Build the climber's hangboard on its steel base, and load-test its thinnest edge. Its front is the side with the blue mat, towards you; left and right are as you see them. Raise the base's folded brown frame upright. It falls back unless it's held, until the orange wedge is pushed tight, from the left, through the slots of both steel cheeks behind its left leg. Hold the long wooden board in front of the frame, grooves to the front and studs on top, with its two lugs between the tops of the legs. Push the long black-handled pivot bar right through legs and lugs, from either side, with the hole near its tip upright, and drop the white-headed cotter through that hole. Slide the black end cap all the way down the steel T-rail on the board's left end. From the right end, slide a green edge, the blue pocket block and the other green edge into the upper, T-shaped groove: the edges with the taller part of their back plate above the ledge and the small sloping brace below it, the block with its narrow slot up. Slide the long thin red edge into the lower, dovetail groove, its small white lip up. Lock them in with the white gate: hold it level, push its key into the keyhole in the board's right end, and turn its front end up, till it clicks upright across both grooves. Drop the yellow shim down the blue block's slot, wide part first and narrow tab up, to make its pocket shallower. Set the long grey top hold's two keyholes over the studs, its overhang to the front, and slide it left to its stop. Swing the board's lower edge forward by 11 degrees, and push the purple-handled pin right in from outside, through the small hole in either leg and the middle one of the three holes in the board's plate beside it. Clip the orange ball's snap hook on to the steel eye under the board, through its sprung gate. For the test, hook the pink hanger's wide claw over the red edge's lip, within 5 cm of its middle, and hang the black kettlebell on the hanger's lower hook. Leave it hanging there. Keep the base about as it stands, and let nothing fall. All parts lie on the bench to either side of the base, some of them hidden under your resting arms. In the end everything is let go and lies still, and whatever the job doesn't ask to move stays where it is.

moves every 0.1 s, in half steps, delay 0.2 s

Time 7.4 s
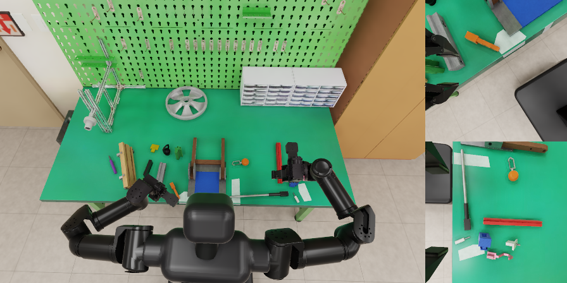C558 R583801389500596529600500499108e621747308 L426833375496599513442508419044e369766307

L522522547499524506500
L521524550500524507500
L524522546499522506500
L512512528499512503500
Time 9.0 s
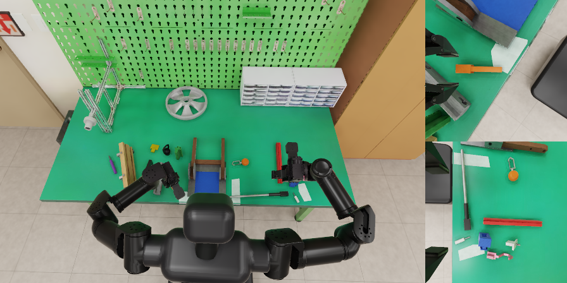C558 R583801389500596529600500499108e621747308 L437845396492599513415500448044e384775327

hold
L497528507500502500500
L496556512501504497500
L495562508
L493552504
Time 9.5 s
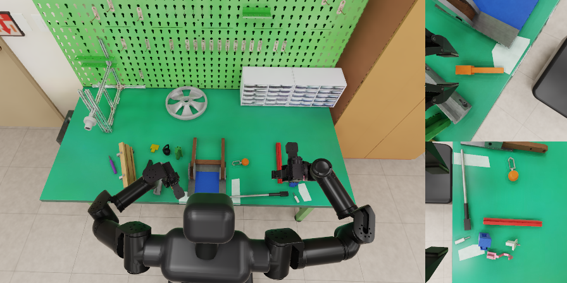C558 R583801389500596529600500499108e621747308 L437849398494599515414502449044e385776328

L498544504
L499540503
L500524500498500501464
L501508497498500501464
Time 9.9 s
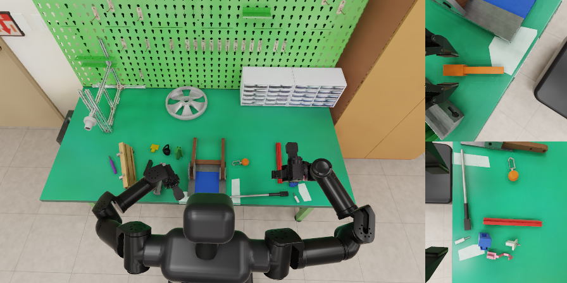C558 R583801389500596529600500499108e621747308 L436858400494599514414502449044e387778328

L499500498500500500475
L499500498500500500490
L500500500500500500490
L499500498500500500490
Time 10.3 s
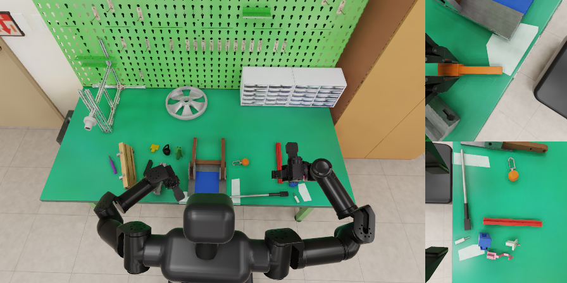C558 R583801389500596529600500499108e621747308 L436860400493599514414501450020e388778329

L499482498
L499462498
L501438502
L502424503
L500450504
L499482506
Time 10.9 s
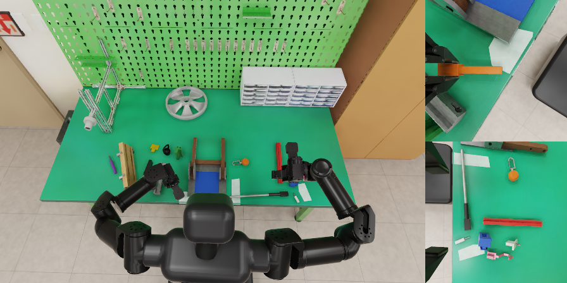C558 R583801389500596529600500499108e621747308 L436852398493599513414501450020e386777328

hold
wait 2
R487506510506486494500 L498476501511494491490
R472512520513472487500 L498450504525486483490
R455514523516466488500 L494438501531484481490
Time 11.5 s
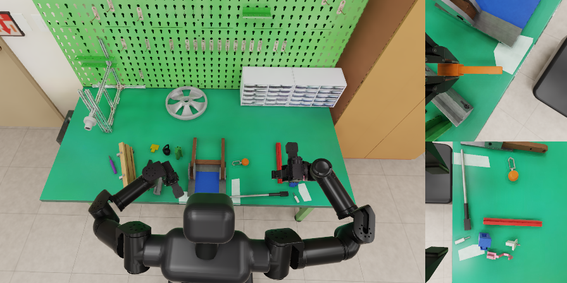C558 R583801390501595531600498502108e621748309 L437846399496599517415505448020e383774326

R456514520516466488500 L498442497531484481490
R459516521514466489500 L498444497530484479490
R459516521514466489500 L497444495530486479490
R457516522516468488500 L496446498528486480490
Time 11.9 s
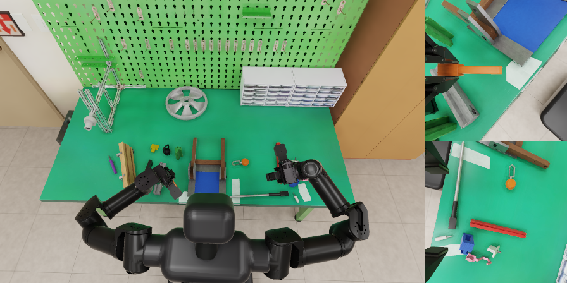C558 R577804394502591541597488522108e619751312 L436834401505593536423527442020e375770318

R456516520516468488500e494508509 L496450498528486480490
R455516518514466489500e497502507 L497460502531484481490
R462512519516466488500 L497468502529484482490
R460514520516466488500 L499482503527486479490
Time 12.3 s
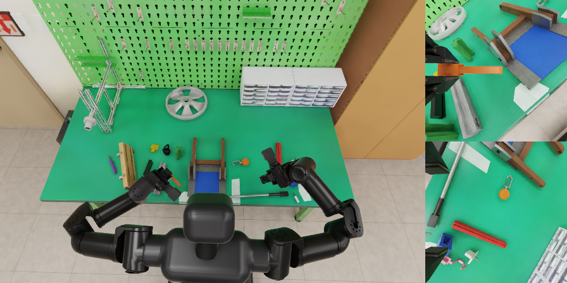C558 R568808399499585552586474544108e617756315 L435822403513579560437553444020e369765308

R457520515514466489500 L497486507528484480490
R459520513514466489500 L496502509526484482490
R461520512513466487500e503490498 L502510511527486479490
R462522511512466485500 L498524515527484479490
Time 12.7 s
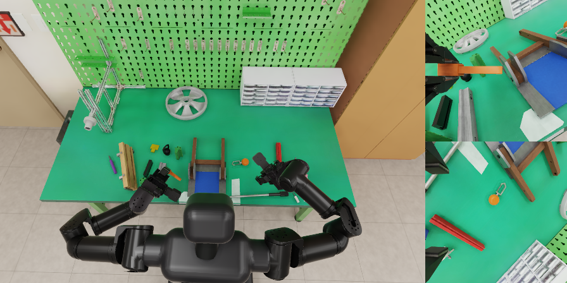C558 R562810404494579561573462557108e616757315 L434818405516564575450571450020e368766303

R466518516512466485500 L497534518527484479490
R464518515512466488500 L499548522527484479490
R467520515512466488500 L497554525525482480490
R469520514512466485480 L496562528525482480490
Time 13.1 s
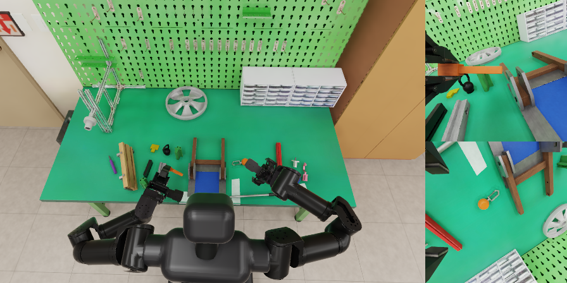C558 R555813408485573566553449568108e617755315 L434820410515543589467587463020e373775299

R472522515511468484480 L497562530528484480490
R470522516509468485463 L494564529528482480490
R469520519509466485473 L496562531527482479490
R469518519509466485471 L495560534527482479490
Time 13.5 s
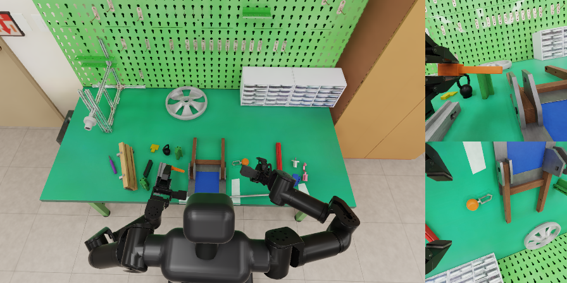C558 R547817412475569568527437573084e616755316 L433832417508518598486597483020e387791296

R472518520509468485483 L493558535528482480490
R472518520509468485480 L495536522516490488490
R473518521508468483487 L498514508502496496490
R471518522508468483491 L496496505
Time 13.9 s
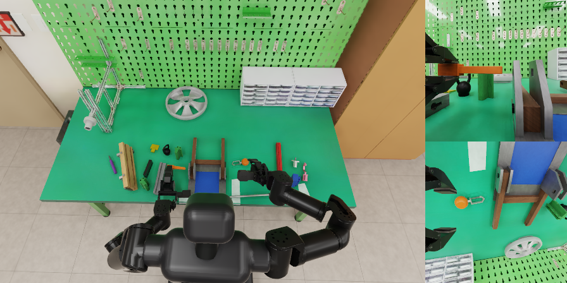C558 R541820416466567566501430572053e615756318 L433843422500501600499600499020e401801298

R470518523510468482500 L499496503
R471518522509468480500
R471516522507468481500
R471514525509470480500
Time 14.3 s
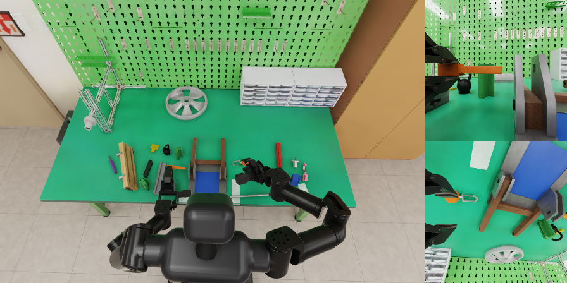C558 R536824419460568562478427565045e612757322 L432843423499501600499600499020e403801298

R472516527509470480500
R468516524508470479500
R472516527509472476500
R469514526509472476500
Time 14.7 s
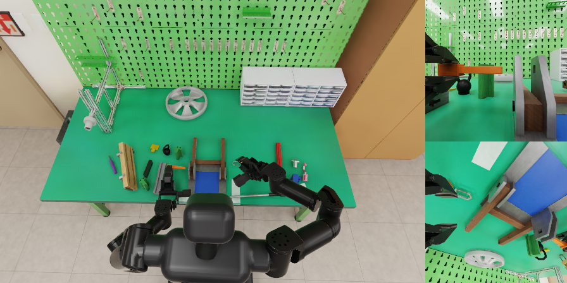C558 R529828424456571556451430552044e607757330 L433843423499501600500600499020e403801298

R470516528508472474500
R471516529508476471500e460506541
R468516529510478470500e455506542
R465518526508480471500
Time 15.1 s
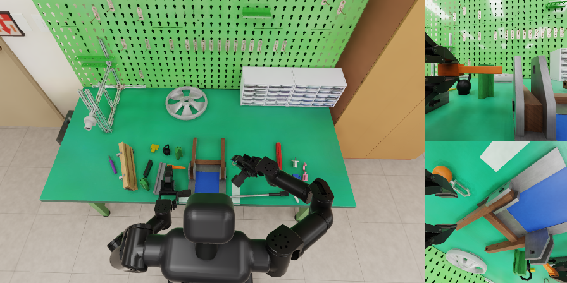C558 R524832429461576552429439536044e600757338 L433842423499501600499600499020e403801298

R469520526508480467500
R470516528510482466500
R470516528510484466500
R469518526510484466500
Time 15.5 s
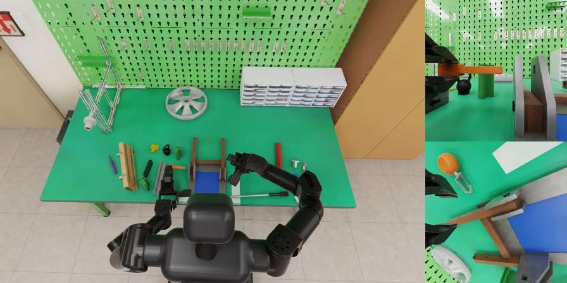C558 R519836433470580551415453524044e592757345 L433842423499501600499600499020e403801298

R469518526509484464500
R471518525508486467500
R474512523508490474500
R480510517506492480500
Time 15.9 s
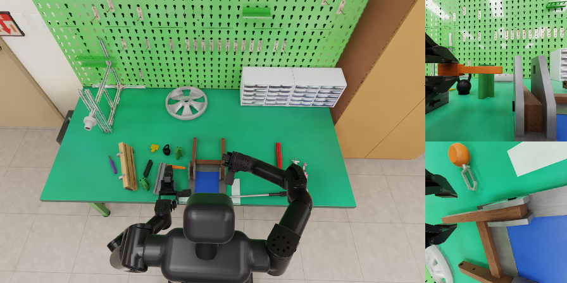C558 R514841438485583554404475512044e580756352 L433842423499501600499600499020e403801298

R487506510504494488500
R491504508503496489500
R495504510502496487500
R488504512503494486500
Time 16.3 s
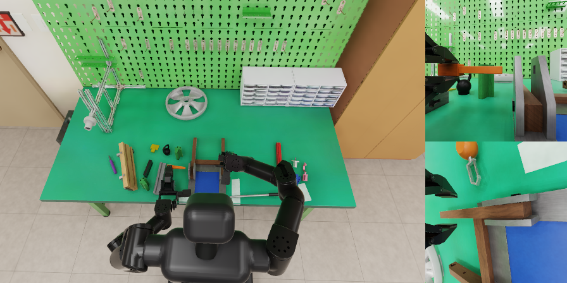C558 R511843440493583556401487506044e572756356 L433842423499501600499600499020e403801298

R488504512504494488500
R487506510504494488500
R492504510503496489500
R494500506501498494500
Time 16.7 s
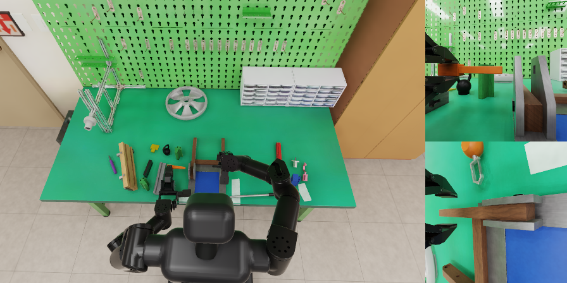C558 R510844442498582557400496502044e567756357 L433842423499501600499600499020e403801298

R498496504
R499496503
R501498502
R501498502
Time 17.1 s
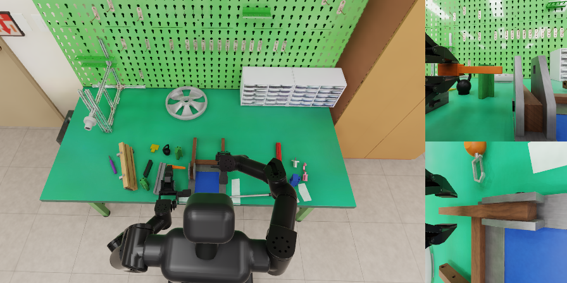C558 R509845443500582558400499501044e563757358 L433842423499501600499600499020e403801298

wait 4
R502516518
R500528531503500498500
R499530524
R495530515
R498526515
R497522511
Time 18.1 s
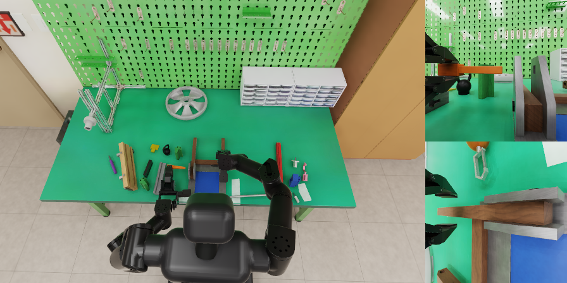C558 R509848448501580560400500501044e558758358 L433842423499501600499600499020e403801298

R497520507
R499518506
R499518506
R496516505
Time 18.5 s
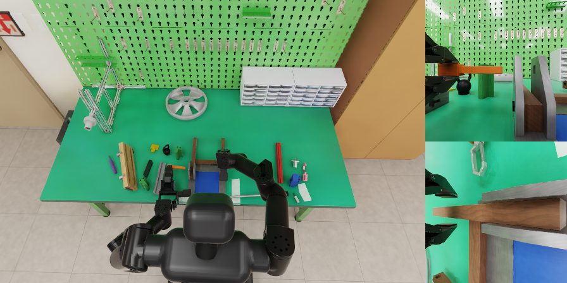C558 R509852451501580560400500501044e552761358 L433842423499501600499600499020e403801298

R496516505
R497514502
R499510498499500498470
R498506497499500498470
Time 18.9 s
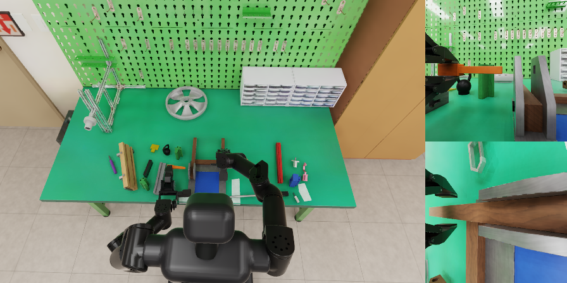C558 R509854453501580560400500501044e548762357 L433842423499501600499600499020e403801298

R498504497500500500479
R501504497500500500494
R501504497498500501495
R501504497497500499495
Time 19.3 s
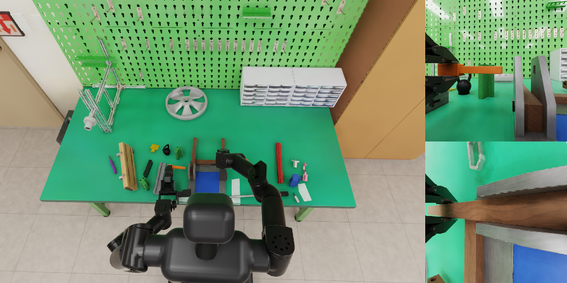C558 R509854453501580560400500501020e546763357 L433842423499501600499600499020e403801298

R501504497499500498495
R501504497500500500505e505508497
R501504497
R501504497
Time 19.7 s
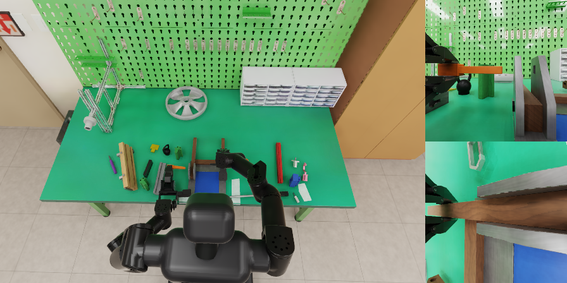C558 R509854453501580560400501501020e546763357 L433842423499501600499600499020e403801298

hold
hold
hold
R501472497516500499500
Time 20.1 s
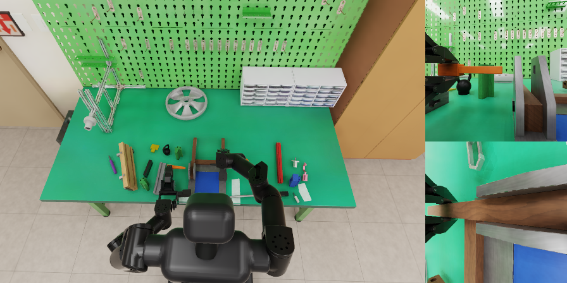C558 R509854453501580560400500501020e548763357 L433842423499501600499600499020e403801298

R501442494529500498500
R501426486536498501500
R496420486538498500500
R496424479538498500500
R493426474538498500500
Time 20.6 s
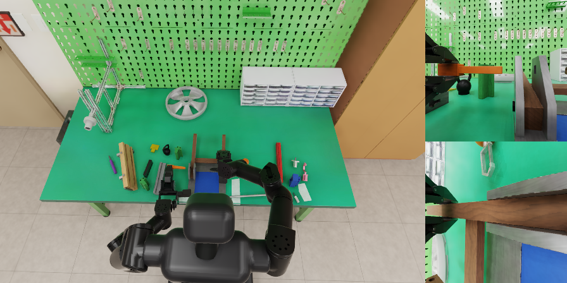C558 R509843450502564577400501502020e563763356 L432842423499501600499600499020e403801298

R493430466539498502500
R495434461539498502500
R495440454538498500500
R495444449538498500500
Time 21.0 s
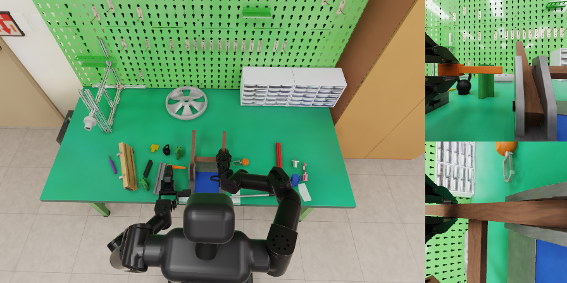C558 R509831445502544590400501502020e571763353 L432842423499501600499600499020e403801298

R494452445536498501500e517530478
R494458440536498501500e511536477
R495466438537500503500
R496474444532500502500
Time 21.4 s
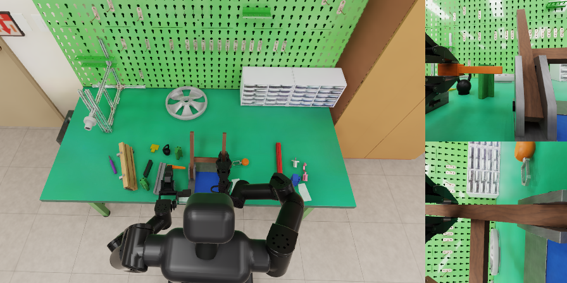C558 R509821434502519598400502501021e575767350 L432842423499501600499600499020e403801298

R496486463520500502500
R497490472514498501500
R496490470516500499500
R496492470517500501500
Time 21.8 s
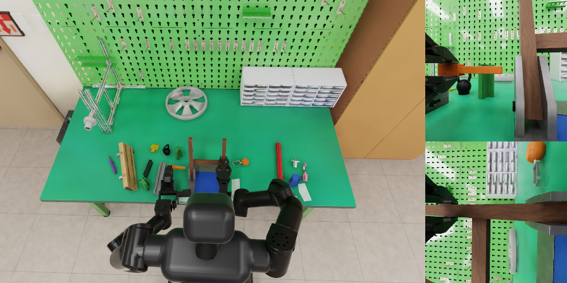C558 R509816425501500600400501501020e574772347 L432842423499501600499600499020e403801298

R497494476514500501500
R497496480512500500500
R497496488507500500500e506522482
R497498488506500501500e508524479
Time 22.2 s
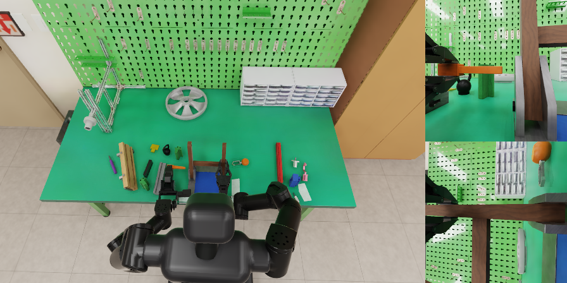C558 R509815419501490599400501501020e573775346 L432842423499501600499600499020e403801298

R498498485506500501500
R497498483508500502500
R497496483510500501500
R497498488507500500500
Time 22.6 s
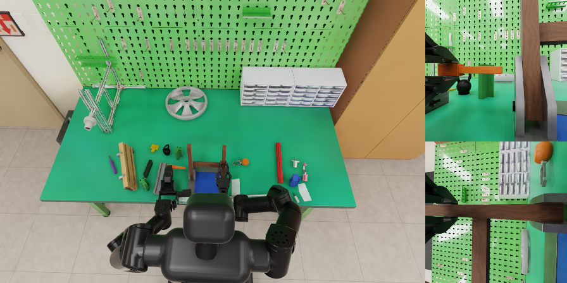C558 R509815417501485599400501501020e574779343 L432842423499501600499600499020e403801298

R499498494e507516484
R498498497e509514485
hold
hold
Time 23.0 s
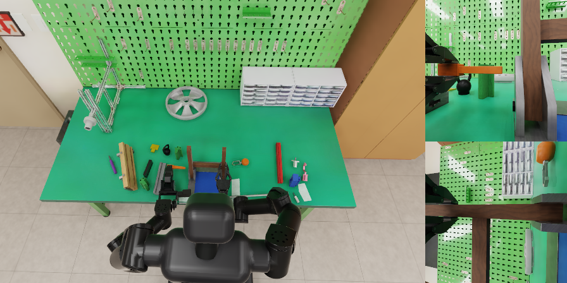C558 R508815415501482598400501501020e574780342 L432842423499501600499600499020e403801298

hold
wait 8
R498496492504500500500
R497496488509500499500
R498498485512500500500
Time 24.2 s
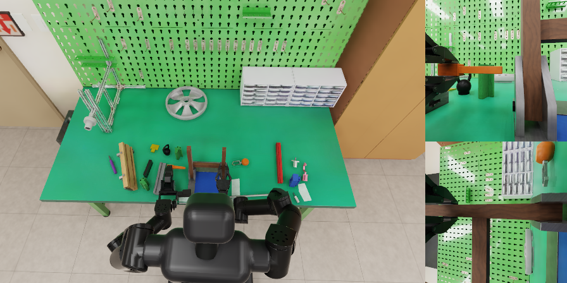C558 R508815415501481598400500501020e574782340 L432842423499501600499600499020e403801298

R498498492507500500500e498520482
R498498497e504514483
hold
R499496498
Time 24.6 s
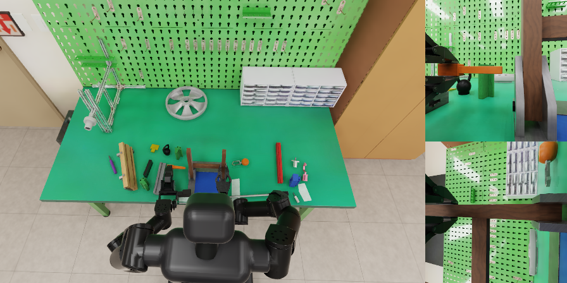C558 R508815413501477597400501501020e573783339 L432842423499501600499600499020e403801298

R497496499
R497496499
R497496499
hold
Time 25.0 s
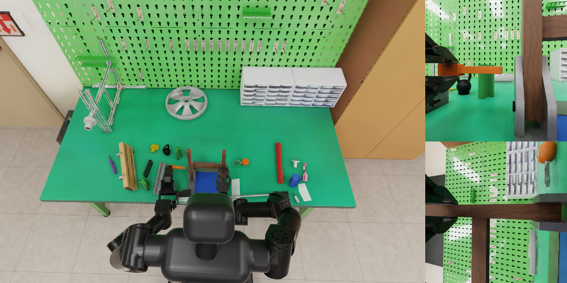C558 R508815413502477597400500502020e574784338 L432842423499501600499600499020e403801298

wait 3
L508498502502502499490
L517498504502504499490
L521496504500506500490
L520496502499506498490
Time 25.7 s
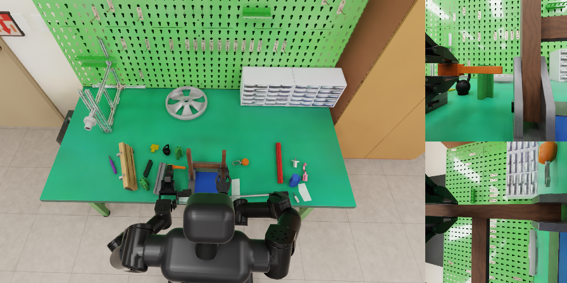C558 R508815413502477597400501502020e574784338 L433842423500500600500600500020e403802298

L514498501
L510500501
L509502499
L509504499
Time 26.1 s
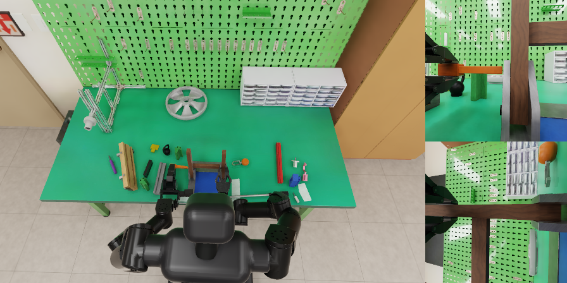C558 R508815413502477597400501502020e574784338 L437841424503500600501600500020e403802299

L506506499
L506508499
L508510498
L511504498
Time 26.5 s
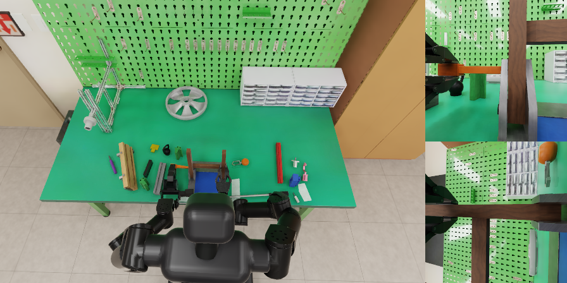C558 R508815413502477597400501502020e574784338 L437842424502501600501600499020e404802299

L511500498
L504498500
hold
hold
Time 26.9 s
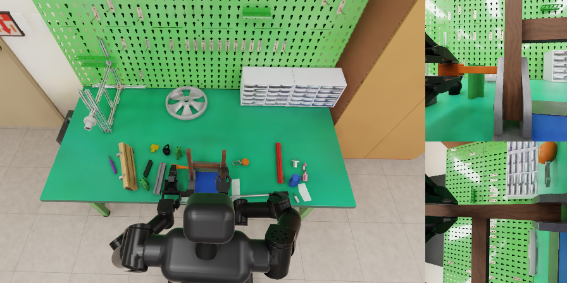C558 R508815413502477597400501502020e574784338 L439842423503501600501600499020e405802299

hold
L515500498
L527500495500498500490
L523502495
L521502496
L525502494
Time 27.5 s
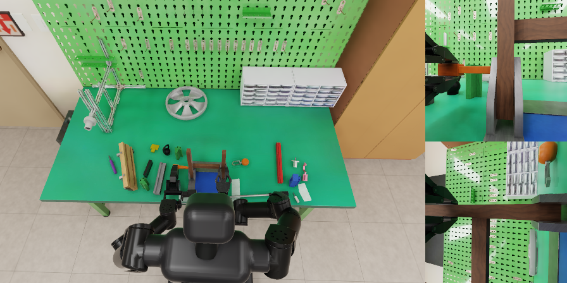C558 R508815413502477597400501502020e574784338 L441842423501501600501600499020e407803299

L529502494
L518502496
L515502498
L517502497
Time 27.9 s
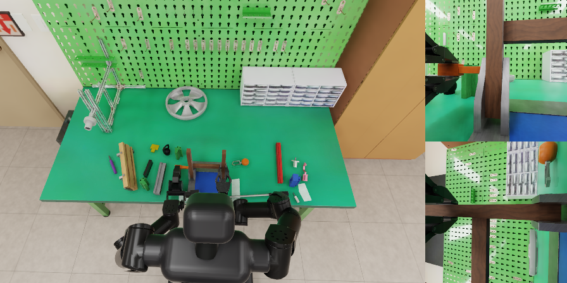C558 R508815413502477597400501502020e574784338 L444842423501501600501600499020e409804300

L520502497
L520502497
L515502498
L508502498
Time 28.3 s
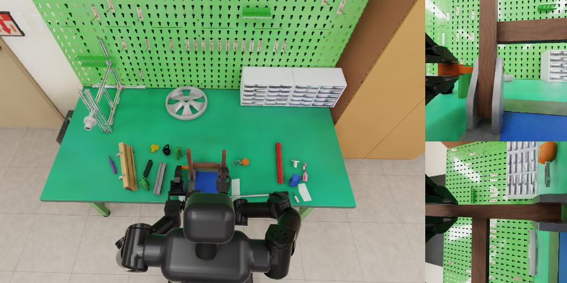C558 R508815413502477597400501502020e574784338 L447842422501501600501600499020e410804300

L504500500
hold
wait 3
R500500500500500500524
R500500500500500500524
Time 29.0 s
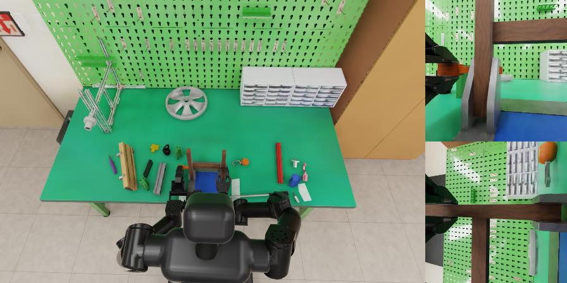C558 R508815413502477597400501502020e574784338 L448842422501501600501600499020e411804300

R504502502500502500518
R511506503500502500506
R510506501
R507504500
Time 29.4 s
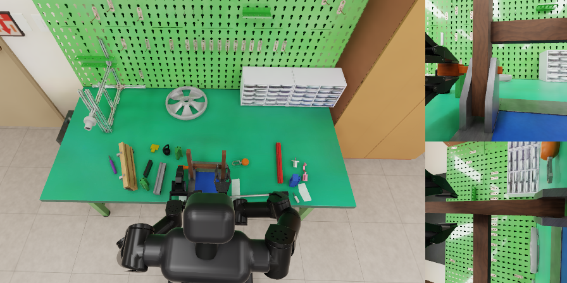C558 R507814413500476597400500500042e573784338 L448842422502501600501600499020e411805300

R504504500
R502504499
R501508476
R500512453
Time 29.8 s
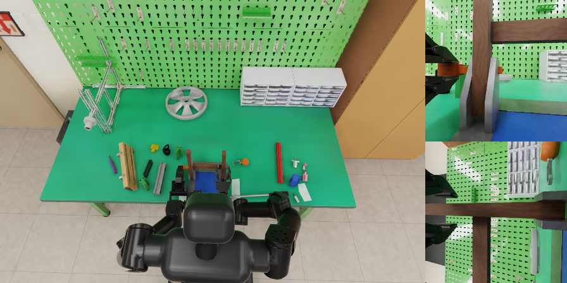C558 R508814413501476597400500501043e574784338 L448842422502501600501600499020e411805300

R499516444 L504502500
R498516452e517528459 L509500499
R500512465e518530456 L509500499
R506514471 L509500499
